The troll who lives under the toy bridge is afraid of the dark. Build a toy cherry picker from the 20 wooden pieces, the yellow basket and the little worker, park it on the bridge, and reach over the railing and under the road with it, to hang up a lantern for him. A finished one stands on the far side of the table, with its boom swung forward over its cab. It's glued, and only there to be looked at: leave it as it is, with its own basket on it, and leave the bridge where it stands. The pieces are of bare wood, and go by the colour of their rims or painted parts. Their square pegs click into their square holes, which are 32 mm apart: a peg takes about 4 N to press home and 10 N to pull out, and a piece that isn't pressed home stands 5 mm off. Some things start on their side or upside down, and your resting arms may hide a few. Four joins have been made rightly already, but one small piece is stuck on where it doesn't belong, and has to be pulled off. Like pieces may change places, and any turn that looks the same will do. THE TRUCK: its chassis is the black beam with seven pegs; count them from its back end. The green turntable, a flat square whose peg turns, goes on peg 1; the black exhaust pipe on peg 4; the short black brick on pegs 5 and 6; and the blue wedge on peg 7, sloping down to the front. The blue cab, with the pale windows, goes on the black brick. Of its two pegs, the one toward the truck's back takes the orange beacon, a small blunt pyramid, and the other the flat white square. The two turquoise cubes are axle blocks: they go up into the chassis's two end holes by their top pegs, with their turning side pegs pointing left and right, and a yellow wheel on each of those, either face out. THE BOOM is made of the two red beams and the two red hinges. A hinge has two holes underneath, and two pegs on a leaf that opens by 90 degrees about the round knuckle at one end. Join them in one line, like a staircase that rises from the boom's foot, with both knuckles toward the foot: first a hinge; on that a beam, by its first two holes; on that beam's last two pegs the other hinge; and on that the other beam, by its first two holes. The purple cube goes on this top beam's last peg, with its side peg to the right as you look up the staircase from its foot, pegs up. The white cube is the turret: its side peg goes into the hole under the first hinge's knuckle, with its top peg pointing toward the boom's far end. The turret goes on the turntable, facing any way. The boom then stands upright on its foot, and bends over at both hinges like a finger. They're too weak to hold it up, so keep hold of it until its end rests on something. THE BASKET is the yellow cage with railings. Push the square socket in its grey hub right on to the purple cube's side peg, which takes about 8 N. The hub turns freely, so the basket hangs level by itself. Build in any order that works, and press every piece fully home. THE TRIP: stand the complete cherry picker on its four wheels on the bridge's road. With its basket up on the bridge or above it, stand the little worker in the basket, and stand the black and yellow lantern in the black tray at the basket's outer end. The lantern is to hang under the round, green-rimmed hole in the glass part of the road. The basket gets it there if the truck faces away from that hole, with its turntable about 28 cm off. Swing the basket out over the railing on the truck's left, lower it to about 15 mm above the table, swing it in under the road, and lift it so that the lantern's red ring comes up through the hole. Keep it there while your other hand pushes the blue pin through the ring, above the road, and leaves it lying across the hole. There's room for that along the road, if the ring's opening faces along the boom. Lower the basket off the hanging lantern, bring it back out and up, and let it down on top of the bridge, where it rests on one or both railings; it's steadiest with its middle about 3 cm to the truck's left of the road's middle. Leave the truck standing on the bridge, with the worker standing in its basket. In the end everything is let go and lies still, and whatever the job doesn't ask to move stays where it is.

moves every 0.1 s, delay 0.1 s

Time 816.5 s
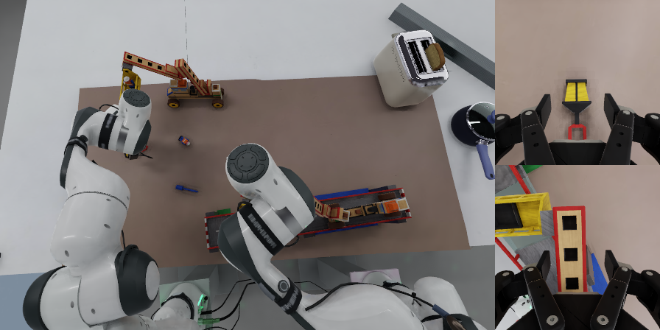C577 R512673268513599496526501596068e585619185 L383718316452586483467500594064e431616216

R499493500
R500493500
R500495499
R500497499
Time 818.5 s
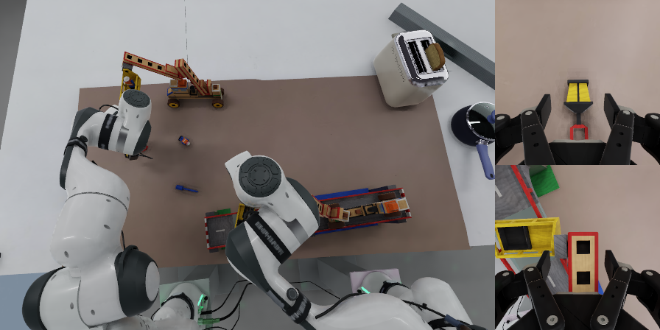C577 R504676266499600500524500597068e589615181 L383718316452586483467500594064e431616216

R492519497499503502500
R492520497499503502500
R493517497499503502500
R493515497499502501500
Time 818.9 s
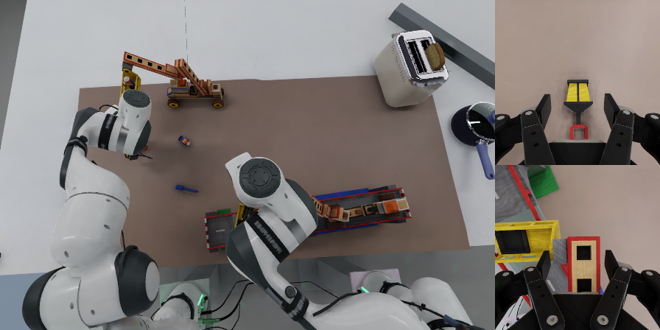C577 R504679266498600500524501597068e589615180 L383718316452586483467500594064e431616216

R493512497
R493510497
R493510498
R493510498
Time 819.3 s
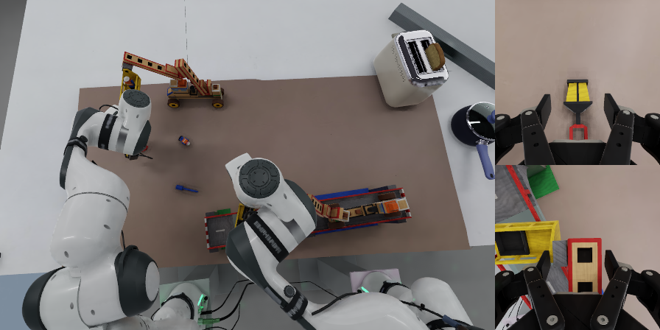C577 R504680266498600499525501597068e589615180 L383718316453586483467500594064e431616216

R494509499
R497506501
R499503501
hold
